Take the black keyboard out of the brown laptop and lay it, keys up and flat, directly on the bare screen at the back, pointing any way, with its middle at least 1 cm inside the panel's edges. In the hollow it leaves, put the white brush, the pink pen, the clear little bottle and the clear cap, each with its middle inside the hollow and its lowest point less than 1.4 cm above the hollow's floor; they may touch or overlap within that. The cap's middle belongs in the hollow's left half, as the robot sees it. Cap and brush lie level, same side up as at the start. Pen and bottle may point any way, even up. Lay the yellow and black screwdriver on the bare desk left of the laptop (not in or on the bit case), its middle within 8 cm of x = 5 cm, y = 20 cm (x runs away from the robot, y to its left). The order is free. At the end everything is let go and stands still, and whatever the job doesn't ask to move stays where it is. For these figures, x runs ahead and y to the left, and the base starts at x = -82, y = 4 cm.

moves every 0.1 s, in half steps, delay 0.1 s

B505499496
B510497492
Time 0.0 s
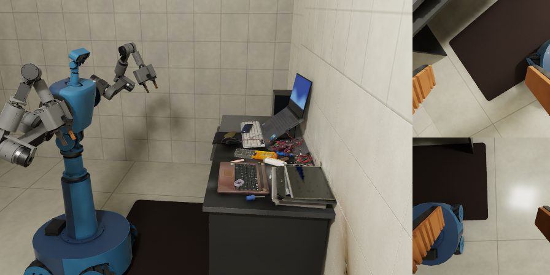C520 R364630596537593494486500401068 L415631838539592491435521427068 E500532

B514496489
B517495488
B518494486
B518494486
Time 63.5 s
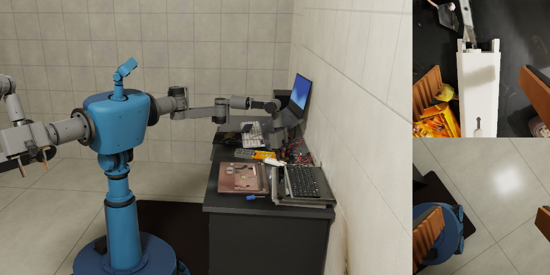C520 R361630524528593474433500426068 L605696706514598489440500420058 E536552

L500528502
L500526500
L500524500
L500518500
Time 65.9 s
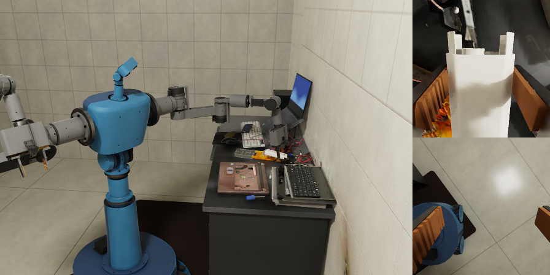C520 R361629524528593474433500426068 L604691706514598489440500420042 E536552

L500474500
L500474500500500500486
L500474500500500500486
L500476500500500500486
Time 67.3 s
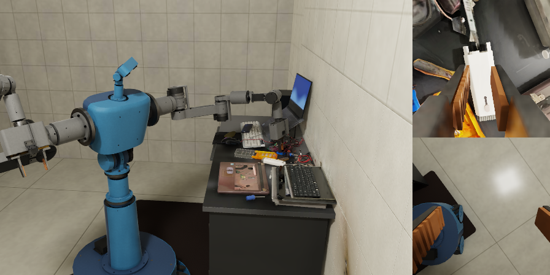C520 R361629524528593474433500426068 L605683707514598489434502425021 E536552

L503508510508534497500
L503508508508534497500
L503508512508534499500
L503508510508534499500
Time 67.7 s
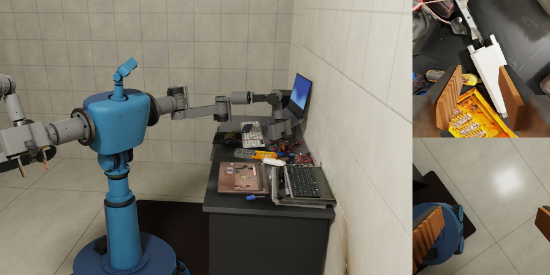C520 R361630524528593474433500426068 L605685709513599491416507446027 E536552

L503508510508534497500
L503508510508534497500
L503508512508534497500
L503508512508534497500
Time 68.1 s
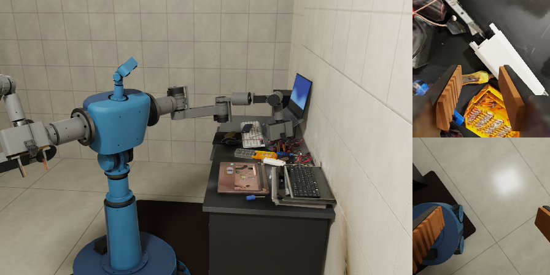C520 R361630524528593474433500426068 L606686711513599494405511470027 E536552

L503508510508534497500
L503508510508534499500
L503508512508536499500
L503508510508536497500
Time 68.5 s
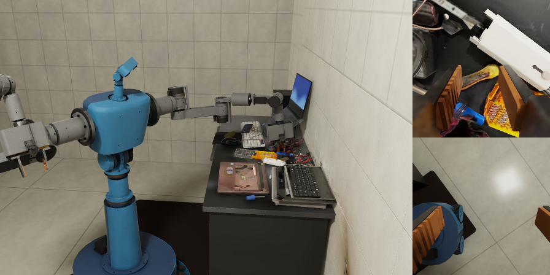C520 R361630524528593474433500426068 L607688713513599496401513498027 E536552

L503508510508534497500
L503508512508534497500
L503508512508534497500
L503508512508534497500
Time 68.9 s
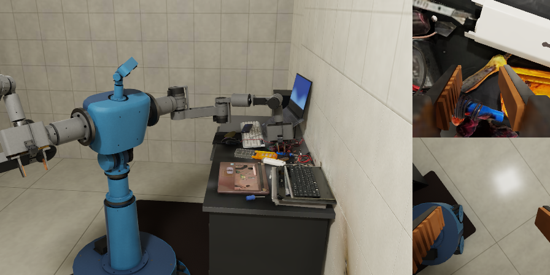C520 R361630524528593474433500426068 L607690716515599499405515528027 E536552

L503508510508532499500
L503504506504520500500
L503504506504518498500
L503506508506524497500
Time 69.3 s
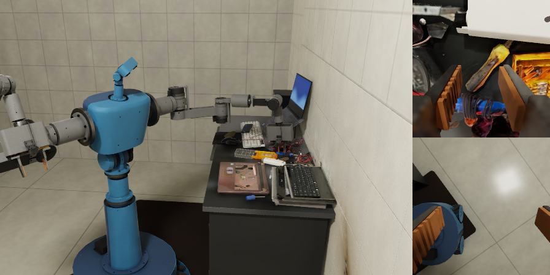C520 R361630524528593474433500426068 L608691717516599500412514545027 E536552

L501506508506522499500
L501504506504518500500
L503504506504518500500
L503504506504518500500
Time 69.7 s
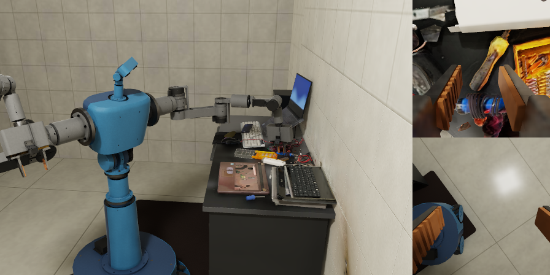C520 R361629524528593474433500426068 L608692719517599501421513560027 E536552

L502504504504516498500
L502504504504514498500
L501504506502514500500
L501502506502512500500
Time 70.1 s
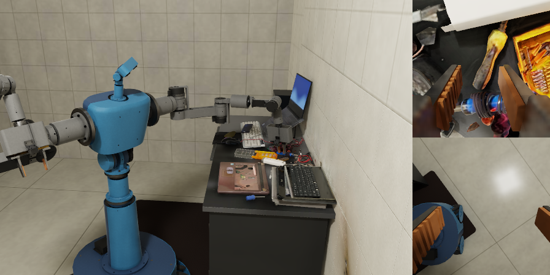C520 R361629524528593474433500426068 L609693720518598501428512568027 E536552

L500502504502512500500
L502502502502512500500
L502502504502508500500
L500504504502510498500
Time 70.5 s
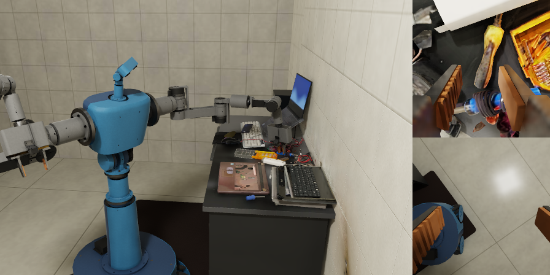C520 R361629524528593474433500426068 L609693721518598501435511575027 E536552

L500504504504512498500
L501504506504512500500
L502502504502512500500
L502502504502514500500
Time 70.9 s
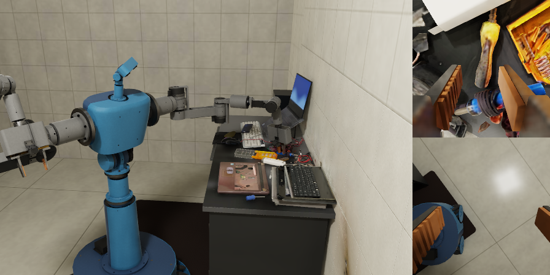C520 R361629524528593474433500426068 L609694721519598502442510581027 E536552

L500502504502510500500
hold
hold
hold
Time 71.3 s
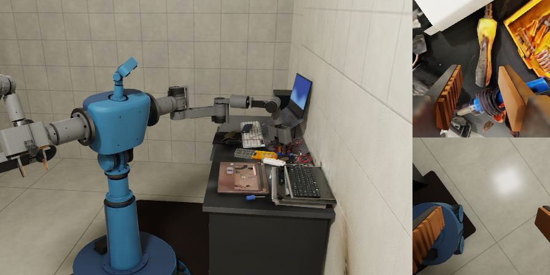C520 R361629524528593474433500426068 L609694722519598502446509584027 E536552

hold
L500512500504500502500
L500524502508500503500
L502526502509502505500
L502526502509502507500
L500526500507500505500
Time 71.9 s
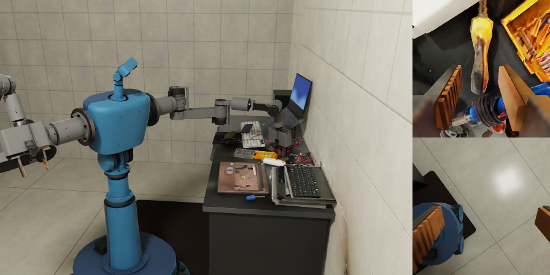C520 R361629524528593474433500426068 L610699723516598507446502584027 E536552

L500526498
L500526500
L500524500
L500518500
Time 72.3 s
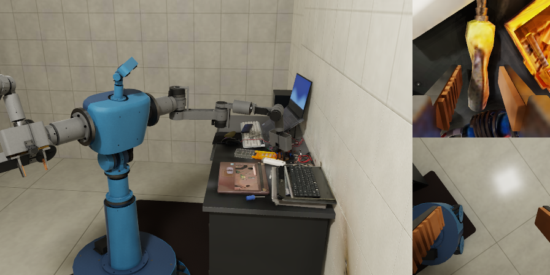C520 R361629524528593474433500426068 L610704723515598509446500584027 E536552

L500514500
L500506498500500500494
L498502498500500500494
L500500500500500500489
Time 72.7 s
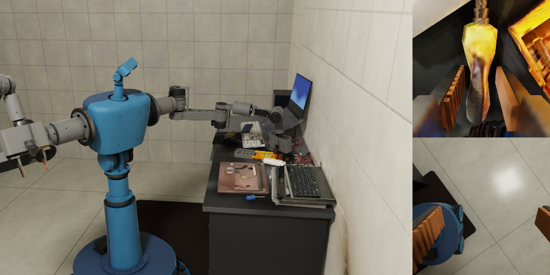C520 R361629524528593474433500426068 L609706722515598509447500585021 E536552

L500500502500500500489
L500500500500500500490
L500500500500500500494
L500500500500500500494
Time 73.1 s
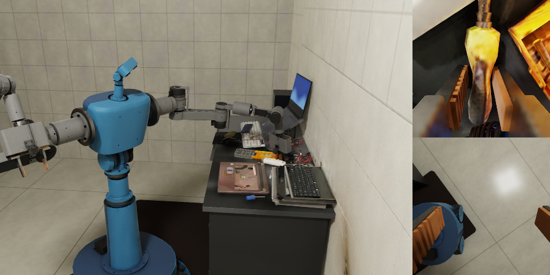C520 R361629524528593474433500426068 L609706723515598509447500585018 E536552

L500490500500500500494
L500480500500500500504
L500476500
L500476500
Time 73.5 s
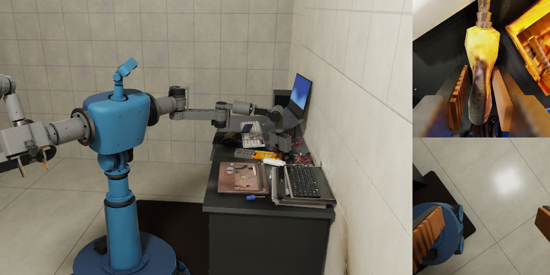C520 R361629524528593474433500426068 L609704723515598509447500585018 E536552

L500476500
L500476500
L500476500
L500476500
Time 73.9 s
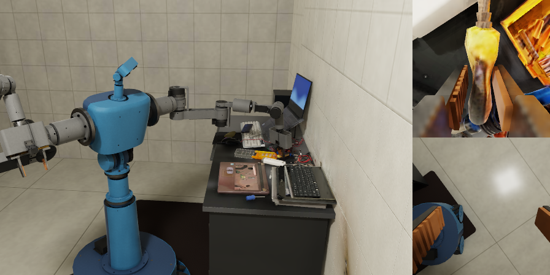C520 R361629524528593474433500426068 L609699723515598509447500585018 E536552

L500476500
L502476502
L502476500
L500476500
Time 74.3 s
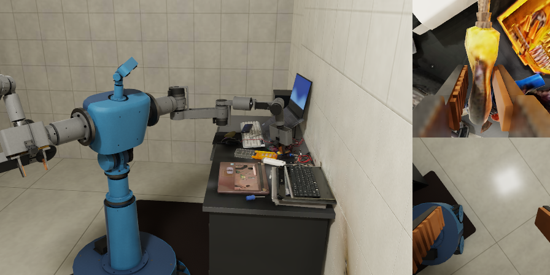C520 R361629524528593474433500426068 L609693723515598509447500585018 E536552

L500476500
L500476500
L500486500
hold
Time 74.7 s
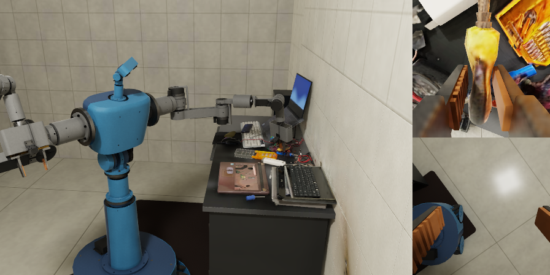C520 R361629524528593474433500426068 L609689723515598509447500585018 E536552

hold
hold
L498500500
L494502503500496500500
L489506505498490502500
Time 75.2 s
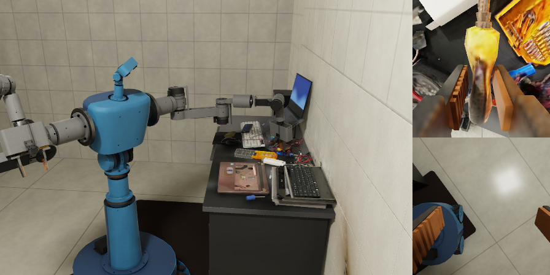C520 R361629524528593474433500426068 L609689723515598509446501584018 E536552

L483508508498488502500
L475510511498486502500
L468512516498482504500
L460514516497480506500
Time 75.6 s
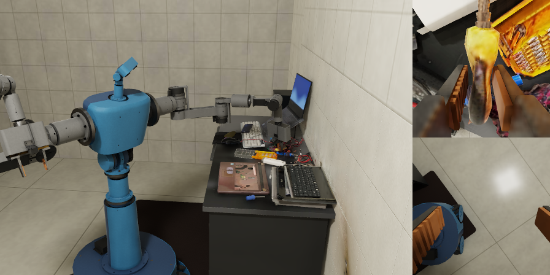C520 R361629524528593474433500426068 L604691724512599509436501577018 E536552

L452514517497478506500
L442514522499474506500
L434514523501474506500
L424514524501474506500
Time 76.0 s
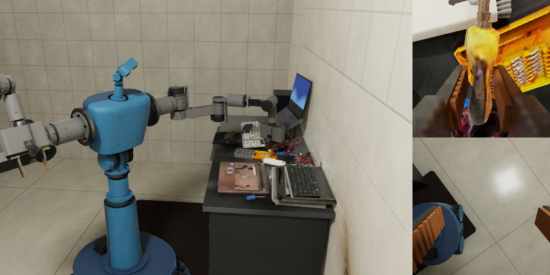C520 R360629524528593474433500426068 L592694728506599509423498564018 E536552

L418514525501472506500
L412514526501472506500
L404512527503472506500
L400510525505472506500
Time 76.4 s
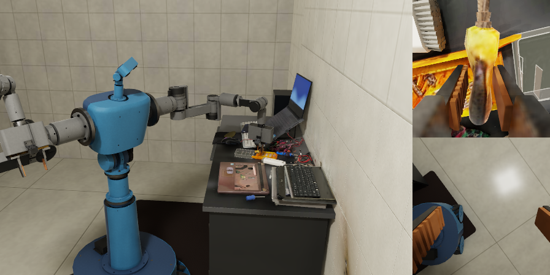C520 R360629524528593474433500426068 L576696732500599510413495549018 E536552

L400508523505472506500
L400508523507474505500
L402506521507476505500
L405504519506476503500
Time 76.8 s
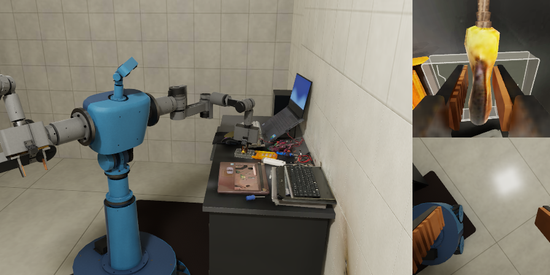C520 R360629524528593474433500426068 L555698736494599514405490529018 E536552

L413504516506478503500
L421502513506482503500
L431502510506486501500
L445502508504488502500
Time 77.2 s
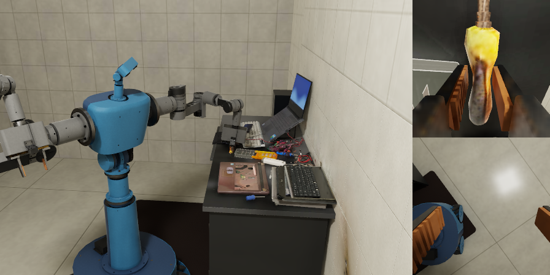C520 R360629524528593474433500426068 L537698739490598517402487514018 E535552

L460500506502490502500
L478500504
L492500503
hold
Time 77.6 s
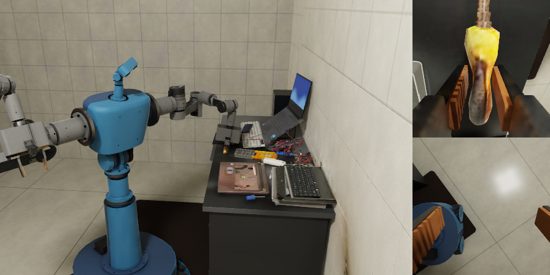C520 R360629524528593474433500426068 L530699740488598518401486508018 E535552

hold
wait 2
L498510500
L500522500
L500514500
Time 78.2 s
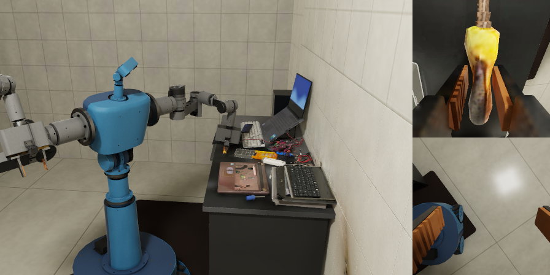C520 R360629524528593474433500426068 L530701740487598518401486508018 E535552

L500512500
L500518500
L500514500
L500510500
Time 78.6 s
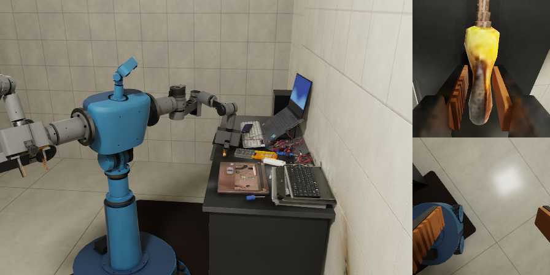C520 R360629524528593474433500426068 L530703740487598518401486508018 E535552

L500512500
L500508500502500500514
L500502500502500500511
hold
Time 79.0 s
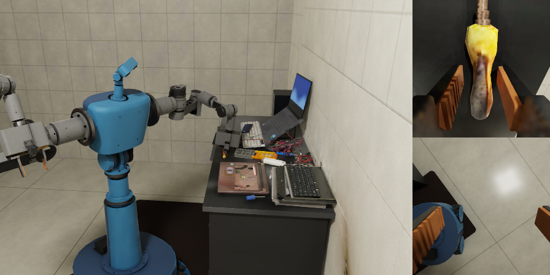C520 R360629524528593474433500426068 L530705740488597519401486508027 E535552

hold
hold
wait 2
L498490500
L500478500
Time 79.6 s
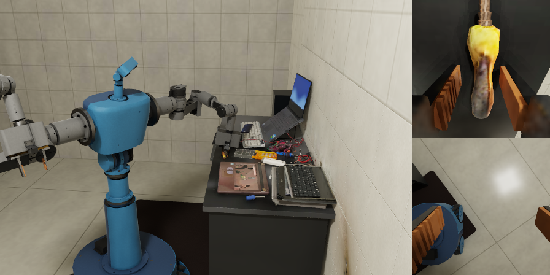C520 R360629524528593474433500426068 L530704740488597519401486508028 E535552

L500474500500500500529
L500476500500500500529
L500476500498500500508
L500474500
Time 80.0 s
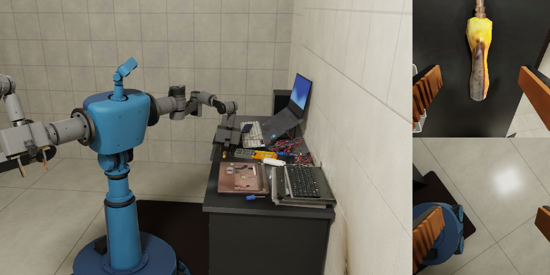C520 R360629524528593474433500426068 L530699740488597519401486508057 E535552

L500486500
hold
hold
hold
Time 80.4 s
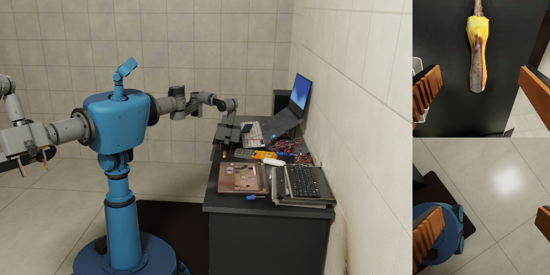C520 R360629524528593474433500426068 L530697740488597518401486508057 E535552

L504500500500498500500
L516500496500494498500
L533500490500488496500
L549500487497482494500
L562502481495478492500
L574500476495474492500
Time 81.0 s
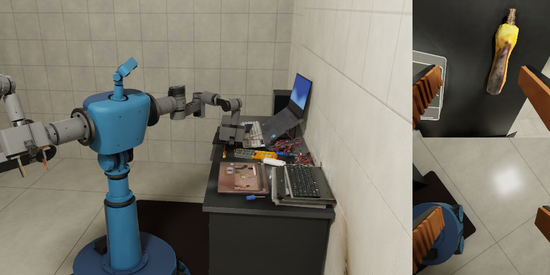C520 R360629524528593474433500426068 L538697738489598516401489497057 E536552

L583500471495470492500
L591498466493466491500
L596498461493464489500
L598496459493462489500
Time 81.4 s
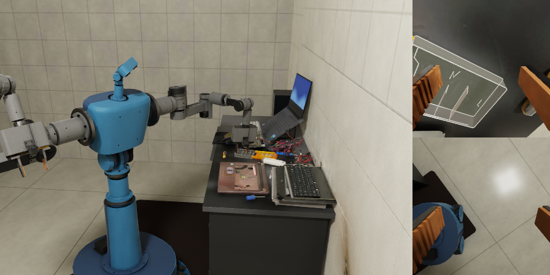C520 R361629524528593474433500426068 L556697732492599509404495473057 E536552

L596494457493462491500
L594494454491462491500
L591494452491460491500
L586492454493460491500
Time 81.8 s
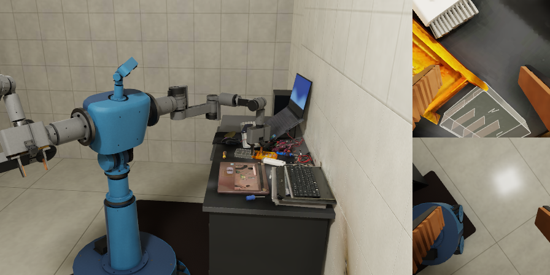C520 R361629524528593474433500426068 L579696722499600501418500443057 E536552

L578490455493464491500
L570490456491466491500
L560490459493468493500
L550492464493472495500
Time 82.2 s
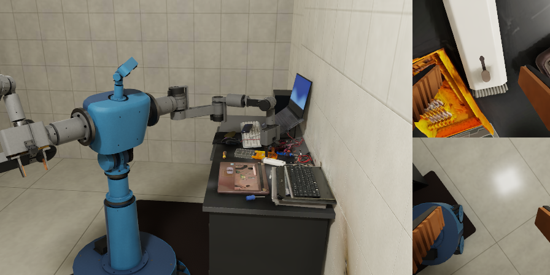C520 R361630524528593474433500426068 L593694715505600497434501425057 E536552

L543492469493476495500
L534492476495480494500
L522494482498486496500
L513498489498492498500
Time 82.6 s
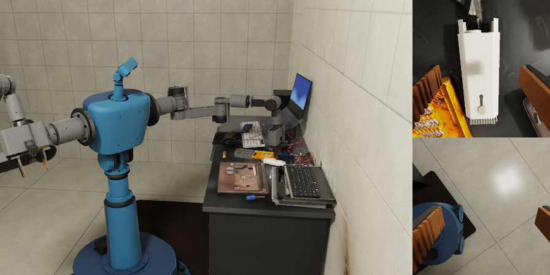C520 R361630524528593474433500426068 L601692709509599494449500414057 E536552

L506500495
hold
hold
hold
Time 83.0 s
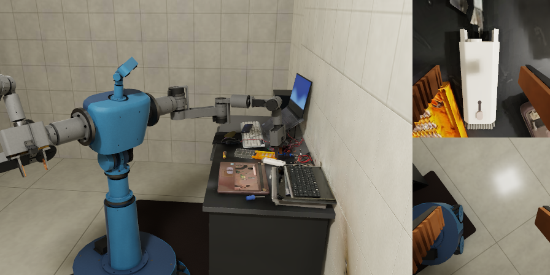C520 R361630524528593474433500426068 L602692709510599494450500413057 E536552

hold
L498510500
L496520500
L494524503
L494524503
L496524500
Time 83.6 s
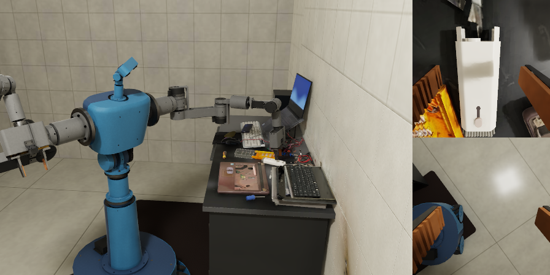C520 R361630524528593474433500426068 L602696709510599493450500413057 E536552

L496524500
L496524500
L498524500
L500522500
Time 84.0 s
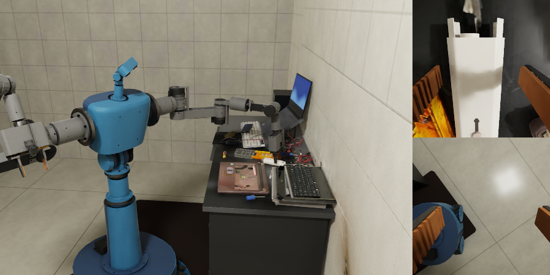C520 R361630524528593474433500426068 L601701709510599493450500413057 E536552

L500520500
L500516500
L500512500
L500506500500500500492
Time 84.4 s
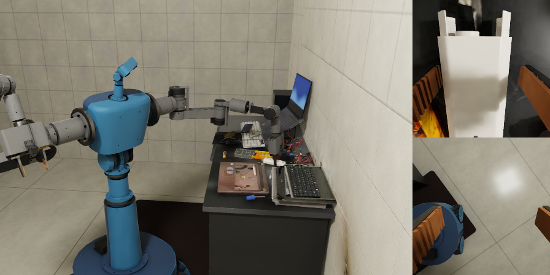C520 R361630524528593474433500426068 L601705709510599493450499413057 E536552

L500502500500500500492
L500502500500500500484
L500500500500500500484
L500500500500500500484
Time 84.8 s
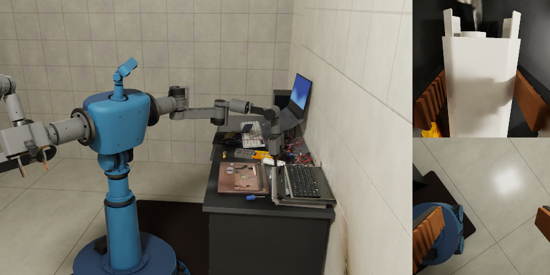C520 R361630524528593474433500426068 L601705709510599493450500413042 E536552

L500500500500502500492
L500500500500502500492
L498494496500500500492
L497488494
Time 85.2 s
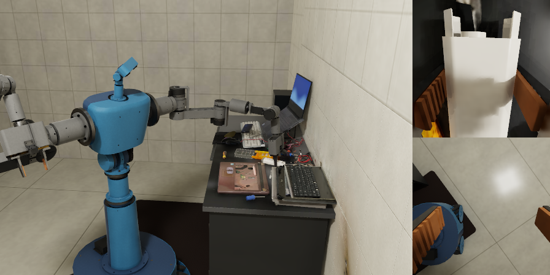C520 R361630524528593474433500426068 L601705708510599493450499413042 E536552

L497486494
L498486496
L498482498
L498478498
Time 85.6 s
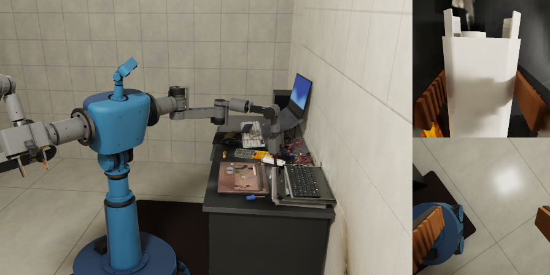C520 R361630524528593474433500426068 L600702707510599493450499413042 E536552

L500476498
L500476500
L500476500
L502474500
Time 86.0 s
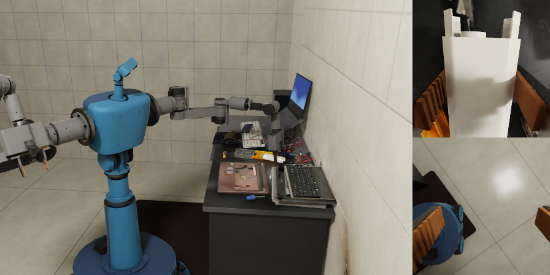C520 R361630524528593474433500426068 L600698707510599493450499413042 E536552

L500474500
L500474500
L500474500
L500476498
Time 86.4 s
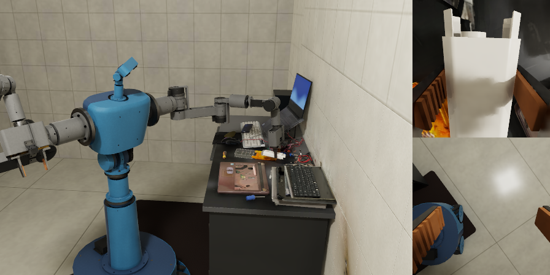C520 R361630524528593474433500426068 L600691707510599493450499413042 E536552

L500476500
L500474500
L502474500
L500476500
